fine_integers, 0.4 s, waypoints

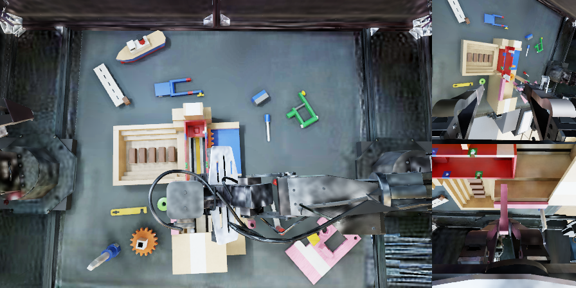R -33 43 215, -3 66 -75, -100 -6 0, 11. L 59 255 393, 12 -49 -86, 19 -84 50, 61. Camera 0 1 699, 12 0 -99, 1 -100 0
-3267,4308,21549,-18559,17527,6995,1102,5927,25497,39345,25999,2902,890,6120

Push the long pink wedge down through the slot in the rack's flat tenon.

-3322,3990,18595,-18698,17834,6841,0,5955,25516,39222,26051,2872,868,6120
